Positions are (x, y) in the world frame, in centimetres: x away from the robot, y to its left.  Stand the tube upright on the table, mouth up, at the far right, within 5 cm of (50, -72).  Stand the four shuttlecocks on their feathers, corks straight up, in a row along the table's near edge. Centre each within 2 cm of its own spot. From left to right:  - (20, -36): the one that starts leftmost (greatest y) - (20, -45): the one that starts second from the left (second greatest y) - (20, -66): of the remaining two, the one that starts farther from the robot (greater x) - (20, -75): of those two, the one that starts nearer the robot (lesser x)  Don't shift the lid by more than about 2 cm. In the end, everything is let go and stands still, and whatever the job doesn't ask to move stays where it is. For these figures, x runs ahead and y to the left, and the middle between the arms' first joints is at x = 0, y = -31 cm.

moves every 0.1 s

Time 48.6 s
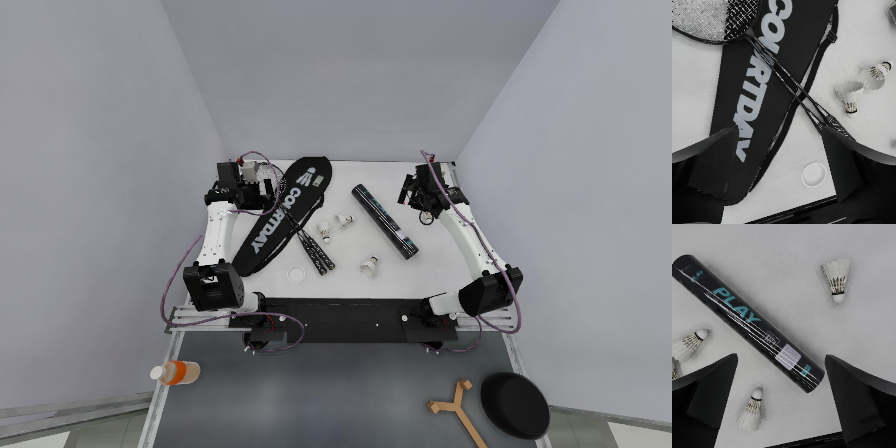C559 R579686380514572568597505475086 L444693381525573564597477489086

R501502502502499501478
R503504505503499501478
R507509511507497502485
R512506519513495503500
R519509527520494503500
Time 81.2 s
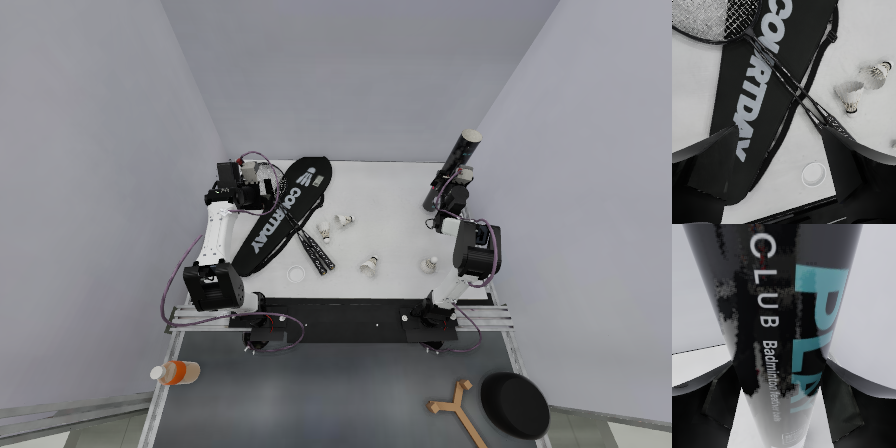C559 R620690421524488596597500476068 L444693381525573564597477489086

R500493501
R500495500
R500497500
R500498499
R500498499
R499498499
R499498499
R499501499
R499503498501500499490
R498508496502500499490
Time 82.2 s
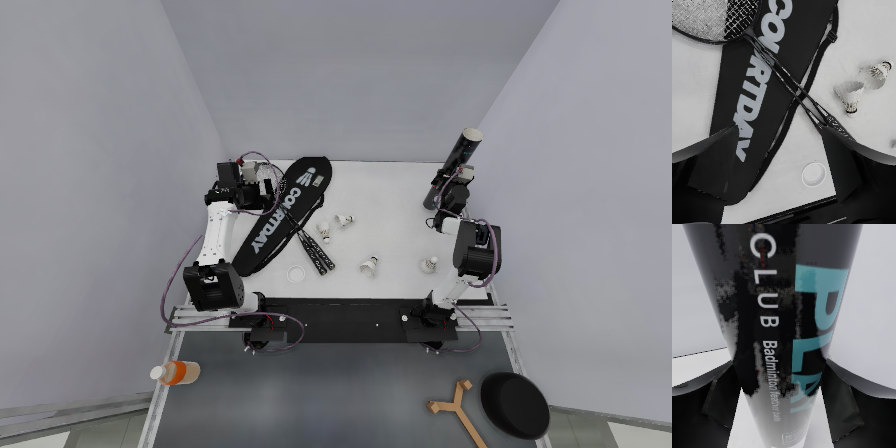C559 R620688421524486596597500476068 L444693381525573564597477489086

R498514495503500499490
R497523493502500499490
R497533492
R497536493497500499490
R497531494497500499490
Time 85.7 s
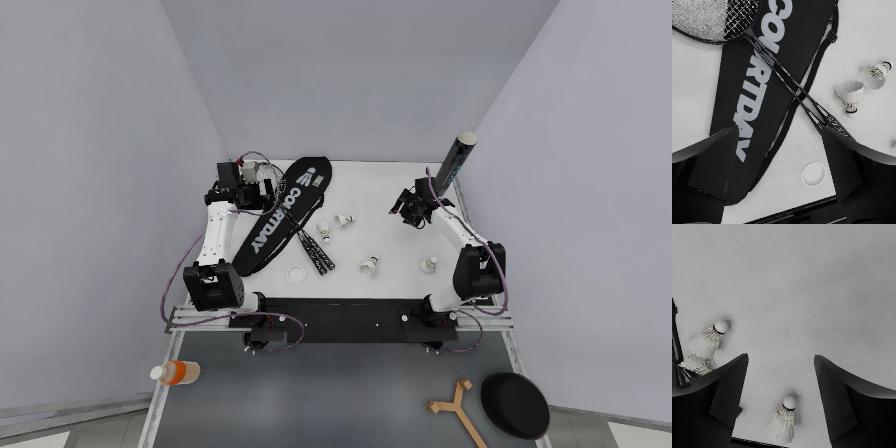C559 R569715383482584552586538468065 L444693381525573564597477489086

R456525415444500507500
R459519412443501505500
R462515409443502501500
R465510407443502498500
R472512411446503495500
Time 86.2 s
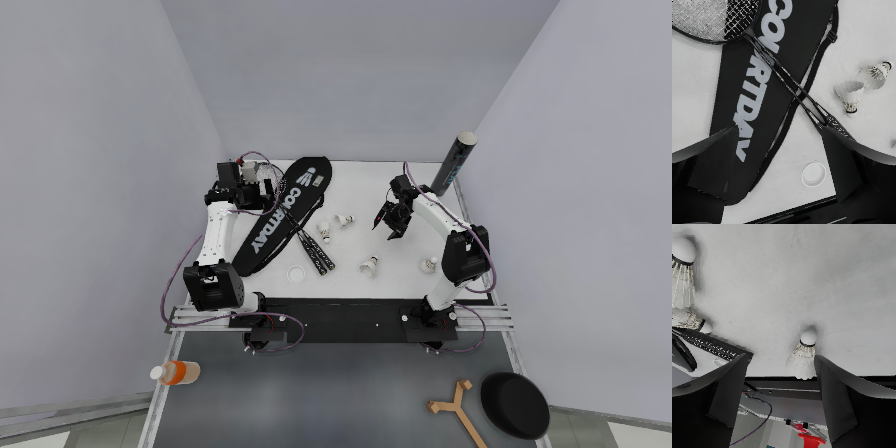C559 R551718363477597507585524453065 L444693381525573564597477489086

R478514417450503493500
R491524435461503493500
R499530450470503494500
R504528462478502495500
R506527466481501496500
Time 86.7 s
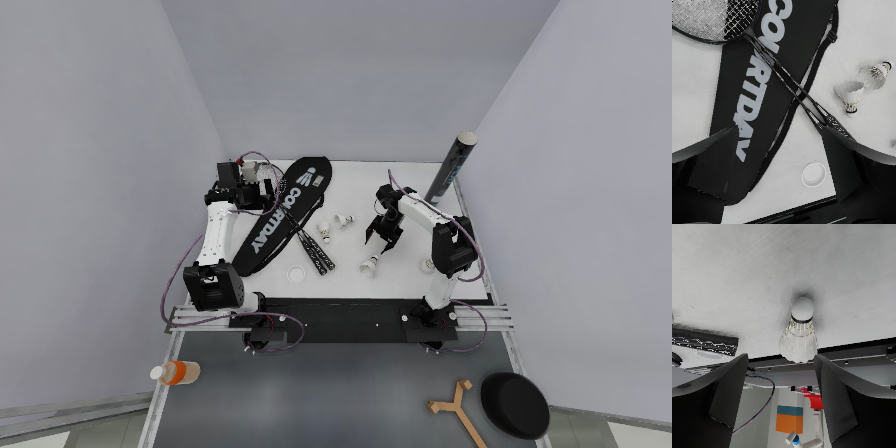C559 R546725352480596483584509447065 L444693381525573564597477489086

R506521469484500496500
R506515471485500497500
R506512471485500497500
R506510470484500497500
R506510469484500496500
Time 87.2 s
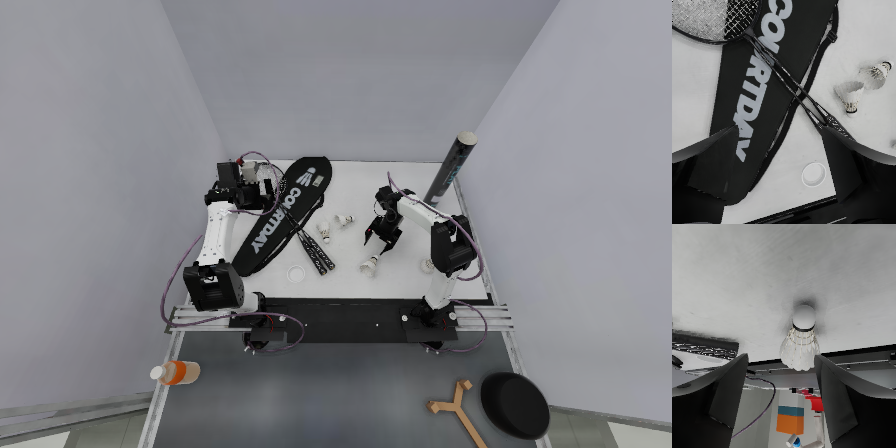C559 R546727353479596484584510447065 L444693381525573564597477489086

R507510468484500496500
R507510468484500496500
R508510468484499496500
R508509469484499496500
R508509469484499496500
R508509469484499496500
R507509469484499496500
R507509469484499496500
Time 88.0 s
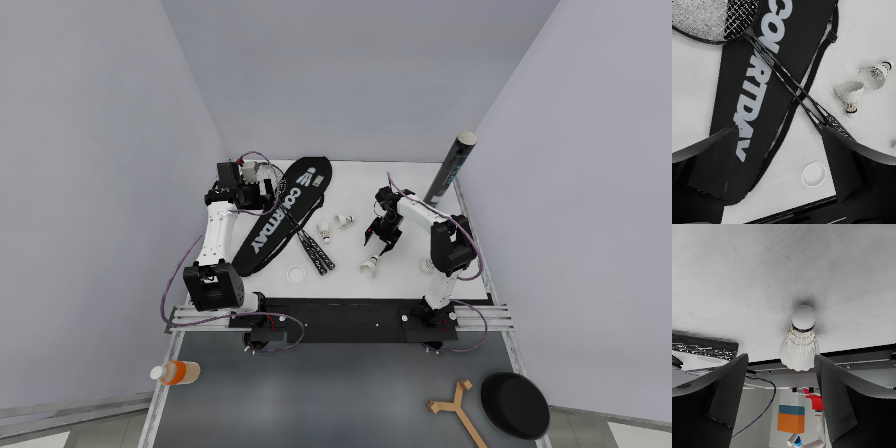C559 R546727352479596483584509446065 L444693381525573564597477489086

R507508471485499496500
R507506472486499497500
R507505473486499497500
R507504475487499497500
R506502478489500497500
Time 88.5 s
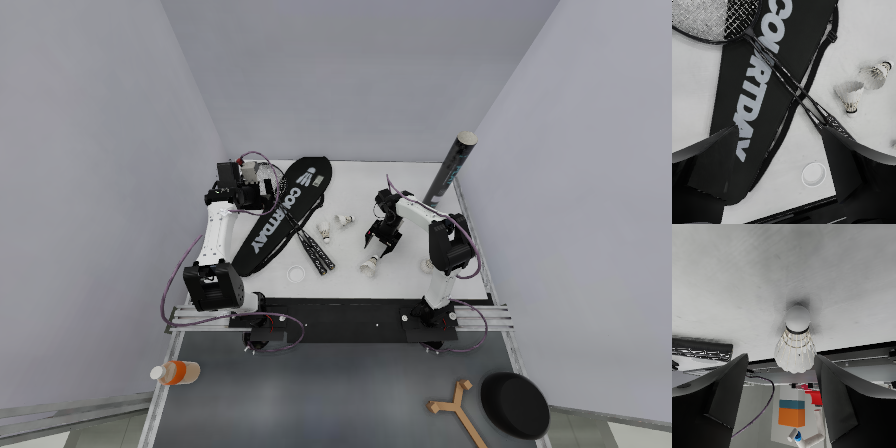C559 R546729350479596479584506446065 L444693381525573564597477489086

R506501479490500497500
R506501479490499497500
R506501480490499497500
R506500480491499497500
R505500480491499497500
R505500480491499497500
R505500480491499497500
R506500480491499497500
R506500480491499497500
R505500482491499497500
R504500484492500498500
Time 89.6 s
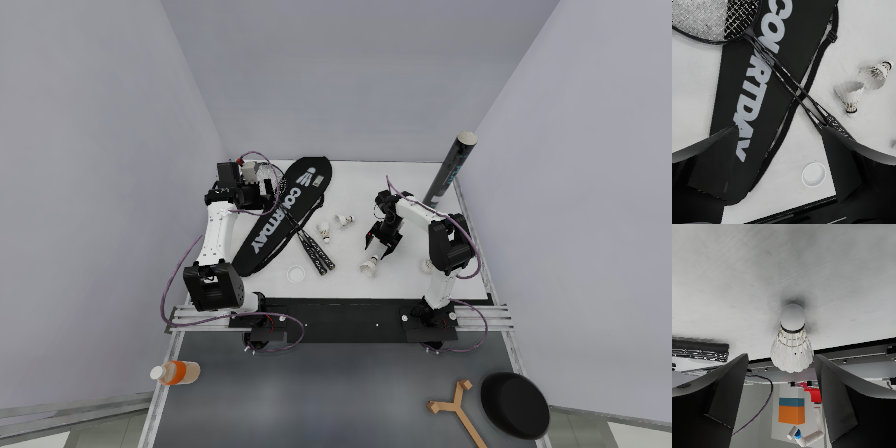C559 R547729349480595477584504446065 L444693381525573564597477489086

R504500485493500498500
R504500486493500498500
R504500486493499498500
R504500486493499498500
R504500486493499498500
R504500486493500498500
R503500486493500498500
R503500486493500498500
R504500486493499498500
R504500486493499498500
R504500486493499498500
R503502484492499498500
R503504482492499497500
R503510480491498497500
R503515478491498497500
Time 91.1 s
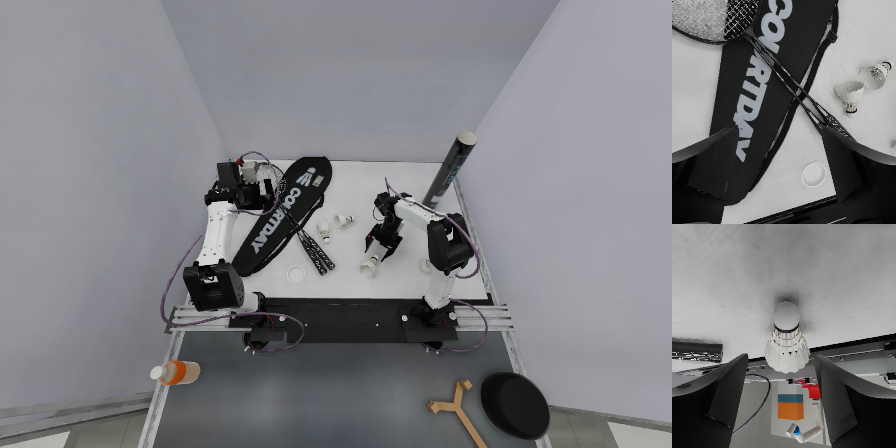C559 R547731346482594473584501446065 L444693381525573564597477489086

R503521480491498497500
R502524484493498498500
R500523491496499499500
R499520495
R498515497
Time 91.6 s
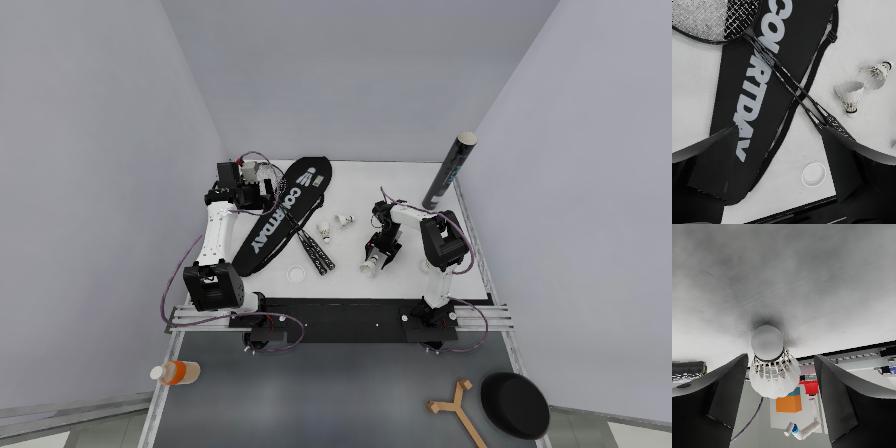C559 R548738341485593466585495448065 L444693381525573564597477489086

R498511498
R499507498499499501492
R499504498499500501492
R500503497499500500484
R500502497499500500484
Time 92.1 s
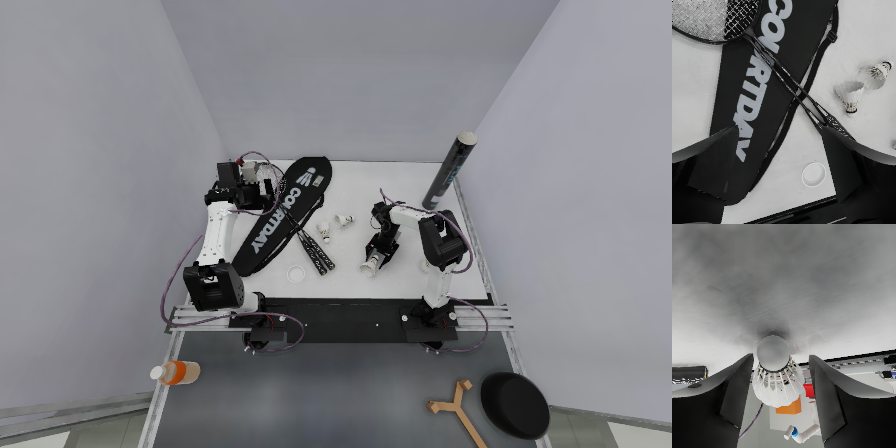C559 R547740342484593467585496448050 L444693381525573564597477489086

R500502499500500500484
R500502500500500500484
R499502504502500501484
R498501506503500501484
R498494506503500501484
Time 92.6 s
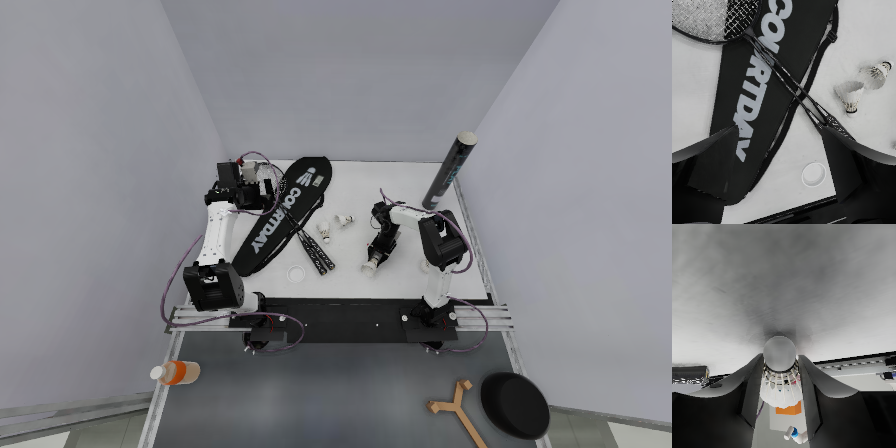C559 R547740342483593468585497448033 L444693381525573564597477489086

R499487506503500501492
R505470510505500505492
R511453514507501509492
R526445520514501517490
R541446524520501523490
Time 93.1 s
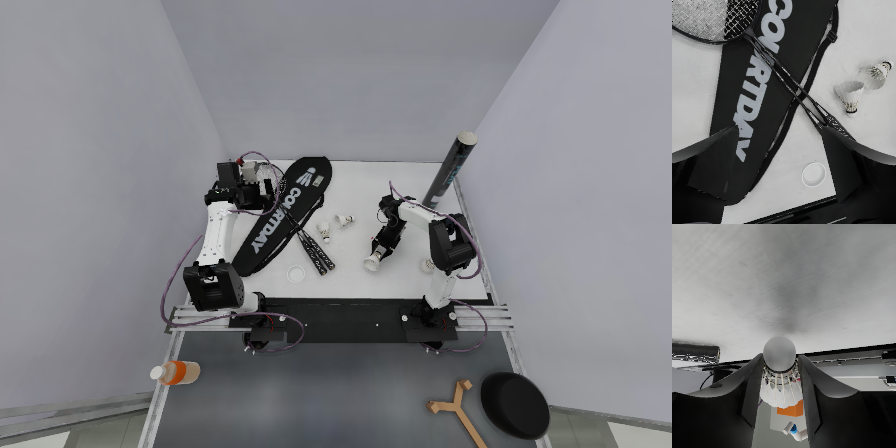C559 R551730348474594477583510445033 L444693381525573564597477489086

R550456522526499525490
R551468516529496525490
R546474515536492521490
R543474518542490519490
R542472521548489513490
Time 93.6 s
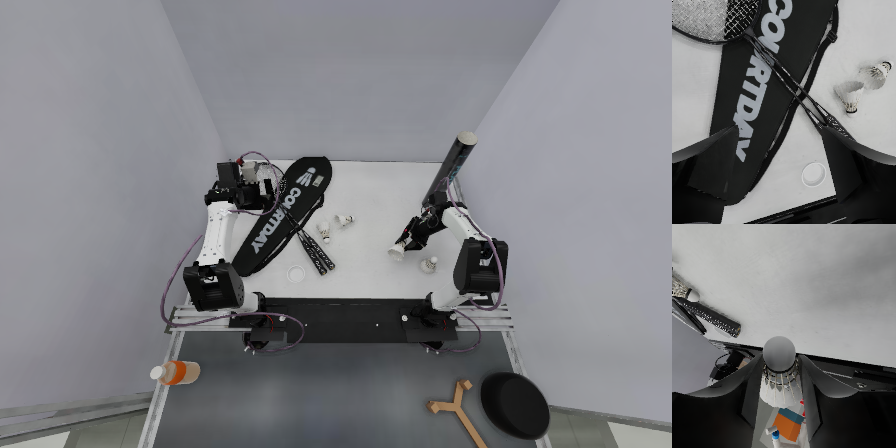C559 R572719354450586510573548452033 L444693381525573564597477489086

R542470522552489508490
R543471521553489501490
R544471519554489497490
R545472517554490490490
R546472515553490486490
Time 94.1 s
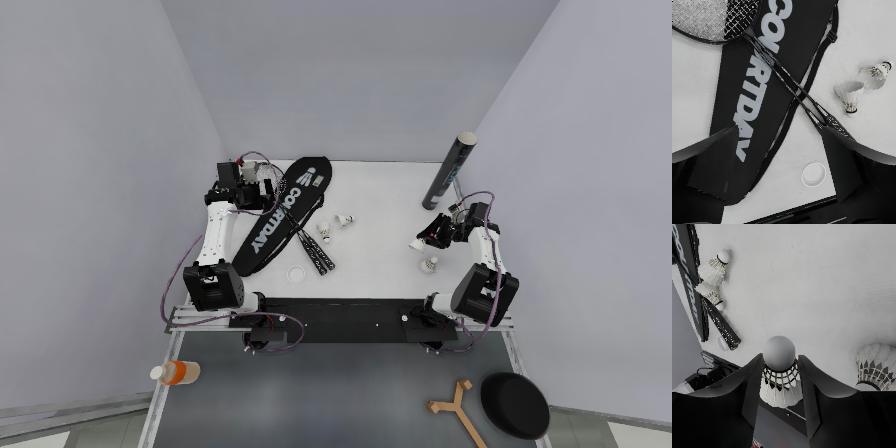C559 R590711358449568553574566487033 L444693381525573564597477489086

R547474510552491479490
R549475508551491475490
R551482501547493470490
R552486496544495467490
R552495489539497465490
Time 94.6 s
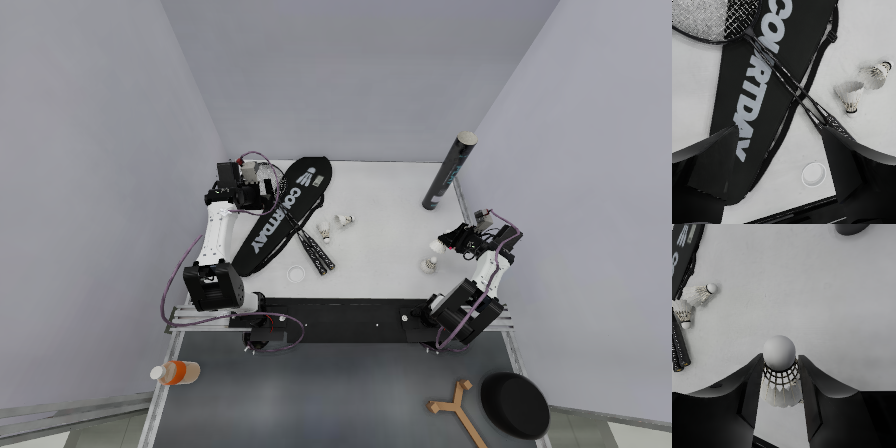C559 R610708356466546582589543513033 L444693381525573564597477489086

R552502483535500464490
R547510480530501465490
R542516478525502466490
R529520485520500471490
R519523492516498476490
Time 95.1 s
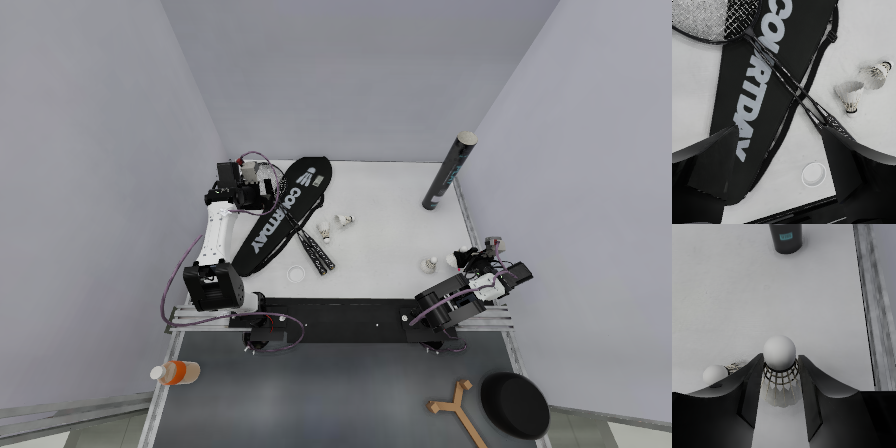C559 R626718346487532594599512510033 L444693381525573564597477489086

R510520500512496482490
R508517503509496486490
R509507505508497488490
R509502505507497490490
R507498504506497492490
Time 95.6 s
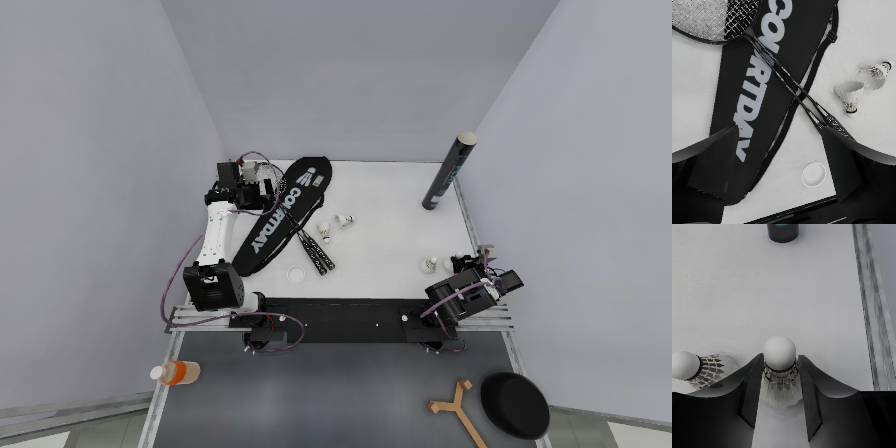C559 R627726346487529595599504512033 L444693381525573564597477489086

R505495503506497493490
R503494502505498494490
R502494502505498495490
R501494501505498496490
R501494501504498496490
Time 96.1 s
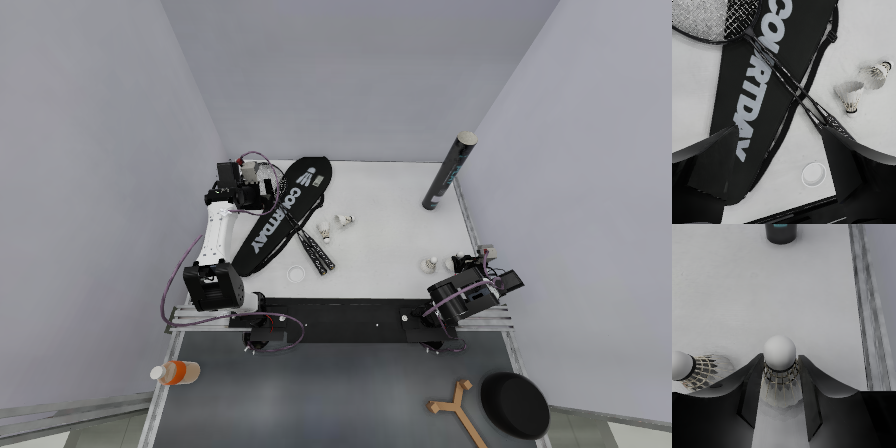C559 R628726346488528595599501513033 L444693381525573564597477489086

R500494501504498497490
R500495501504498497490
R500495501504498497490
R500495501504498497490
R500495501504498497490
R500495501504498497490
R500495501504498497490
R500495501504499497490
R500496501503499498490
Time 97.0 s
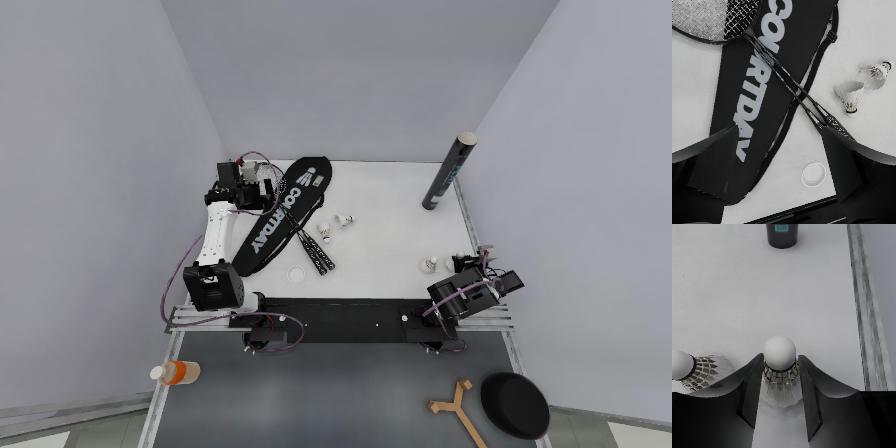C559 R627726346487526596599499514033 L444693381525573564597477489086

R500497501
R502497501
R502498500
R502498500
R501498500
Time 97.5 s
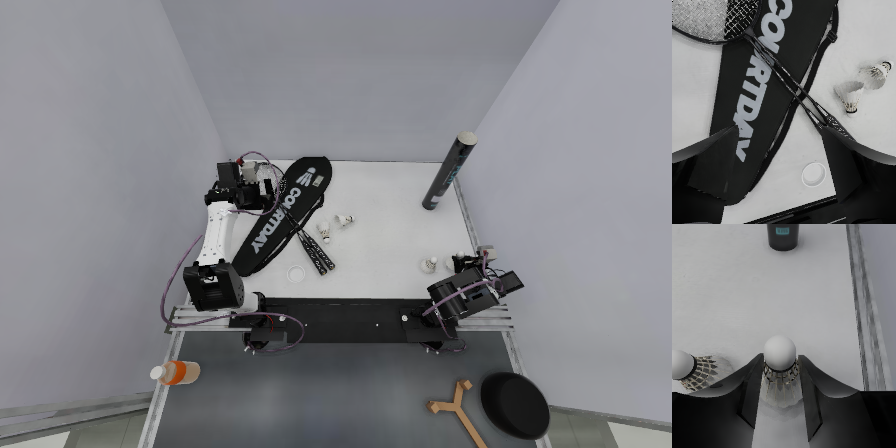C559 R627725346487525596599498514033 L444693381525573564597477489086

hold
hold
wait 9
R502502501
R503505501
R502509501499500503490
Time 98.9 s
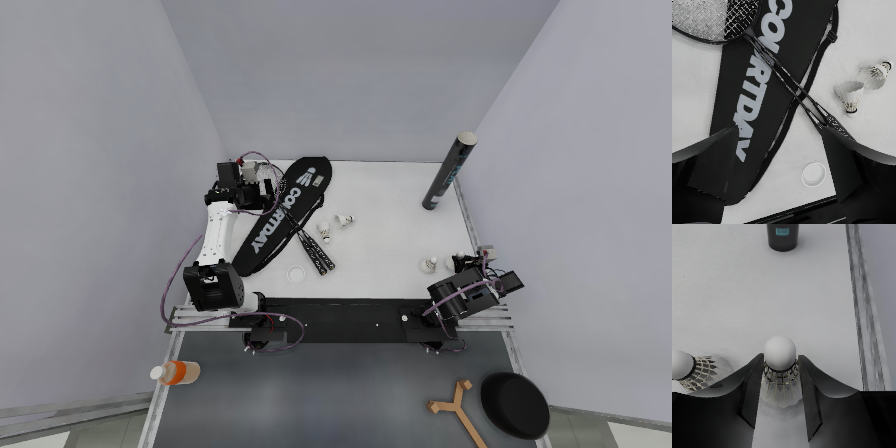C559 R628726347487525596599498514033 L444693381525573564597477489086

R500512500498500505490
R499512500498500506490
R499510500498500505490
R500508500499500503490
R500506500
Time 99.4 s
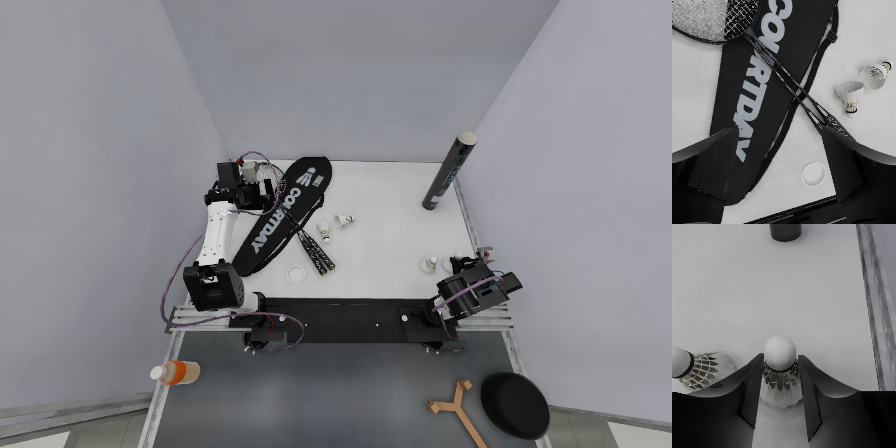C559 R627729346485526595599505514033 L444693381525573564597477489086

R501503500500500501531
R501502500500500501531
R500502500500500501524
R500502500
R500502501
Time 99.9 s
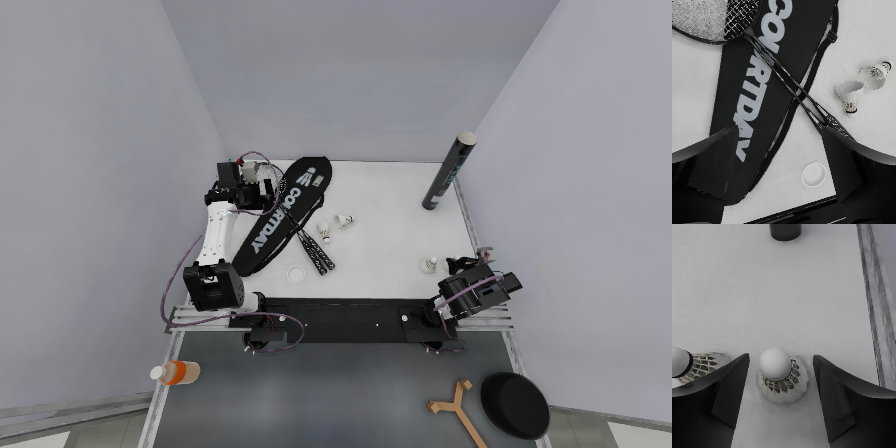C559 R627729346485526595599506514062 L444693381525573564597477489086

R500502501
R501500499
R501498498
R501492495499499500500
R501486494
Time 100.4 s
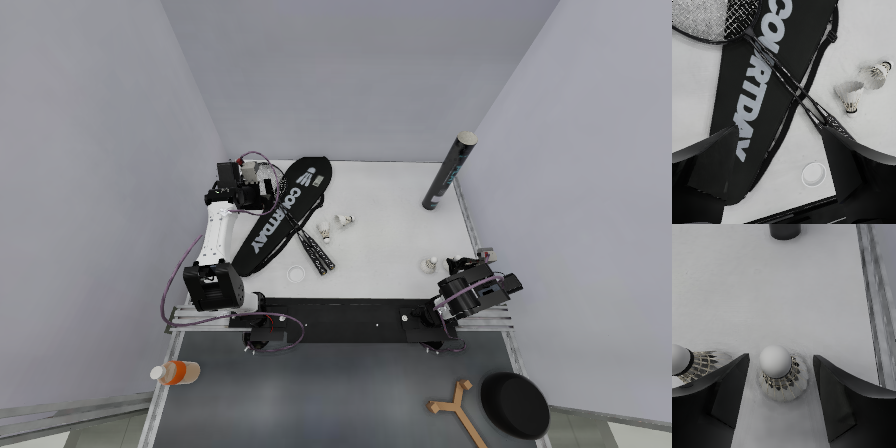C559 R627729345485526595599506514062 L444693381525573564597477489086

R497477500495493495500
R490473507491488491500
R479476519487484488500
R471484526484483485500
R465493529482486487493
